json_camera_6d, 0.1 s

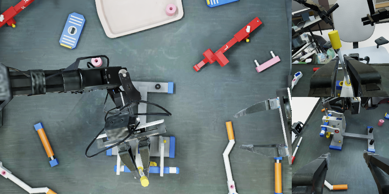R 204 72 687, -91 17 37, -16 -99 4, 58. L -8 170 701, 23 97 -3, -97 23 12, 6. Camera 871, 2 -3 -100
{"right": {"position": [0.204, 0.072, 0.687], "rotation": [-0.370, 0.022, -0.929, -0.163, -0.986, 0.042], "gripper": 0.058}, "left": {"position": [-0.008, 0.170, 0.701], "rotation": [-0.118, 0.001, -0.993, -0.966, 0.232, 0.115], "gripper": 0.006}}

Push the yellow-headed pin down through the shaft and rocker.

{"right": {"position": [0.205, 0.072, 0.687], "rotation": [-0.370, 0.022, -0.929, -0.163, -0.986, 0.041], "gripper": 0.059}, "left": {"position": [-0.010, 0.169, 0.711], "rotation": [-0.108, 0.012, -0.994, -0.968, 0.228, 0.108], "gripper": 0.000}}
